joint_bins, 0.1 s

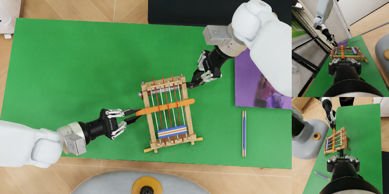R joints 23 66 -93 53 48 1 -72, 523 -121 371, -31 35 -89, 94 28 -21, 17. L joints 159 46 -57 -103 -30 -28 -36, 416 41 366, 47 -81 -34, -82 -26 -51, 16. Camera 172 -2 1461, 26 2 -97, 9 -100 0

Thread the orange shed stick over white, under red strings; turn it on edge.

128 128 128 128 128 128 128 0 124 129 129 129 114 121 141 0
